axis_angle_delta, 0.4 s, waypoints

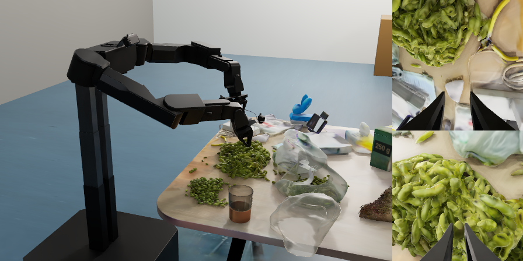R 576 122 89, 27 25 -93, 51 -85 -8, 15. L 482 326 152, 24 -10 -97, -84 47 -26, 32. Camera 975 -1676 818, -31 89 -34, 94 33 0

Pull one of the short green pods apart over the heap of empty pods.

right position: 0.2 0.6 -1.1; rotation: -0.75 0.48 -0.46 0.4; gripper: 1.3
left position: -0.1 -0.2 0.0; rotation: -0.49 0.16 -0.86 0.3; gripper: 3.4
